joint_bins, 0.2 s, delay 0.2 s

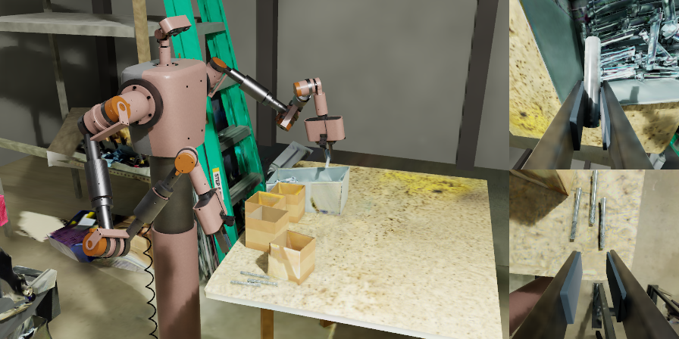R joints 119 -61 -92 -119 39 122 10, 388 -391 114, 35 6 -94, 18 -98 1, 21. L joints -144 -75 145 -100 -43 116 34, 539 282 191, 18 9 -98, -98 9 -17, 11. Camera 948 -1676 862, -32 88 -34, 94 34 0

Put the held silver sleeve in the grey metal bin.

129 128 128 128 128 128 128 66 129 129 128 127 129 127 129 0
